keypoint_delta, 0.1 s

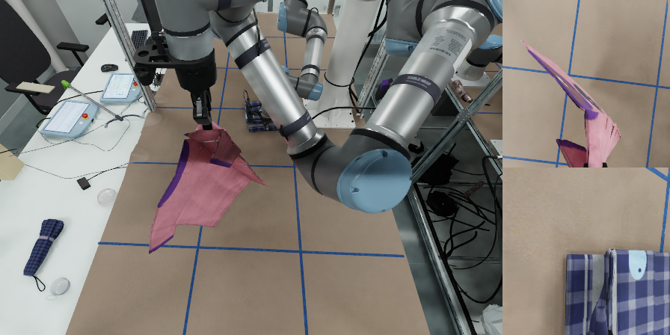R 56 927 950, -7 85 52, -10 -52 85, 12. L -105 413 419, 0 100 0, -7 0 100, 12. Camera 1001, -1 81 58, 100 1 0

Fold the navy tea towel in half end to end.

R500500501499493510501506490 L500500500501500488499500511
